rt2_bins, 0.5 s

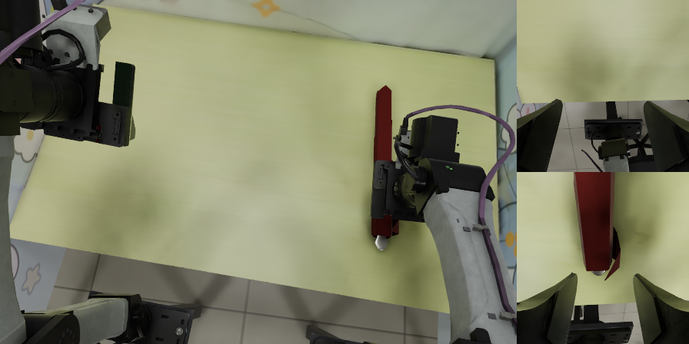R 284 -231 88, 22 -8 -97, 6 -99 9, 60. L 277 259 309, 47 -2 -88, -2 -100 1, 87. Camera 88 -3 802, 30 6 -95, 18 -98 0

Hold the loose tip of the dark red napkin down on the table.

0 128 128 128 128 128 128 80 128 128 128 128 128 128 0
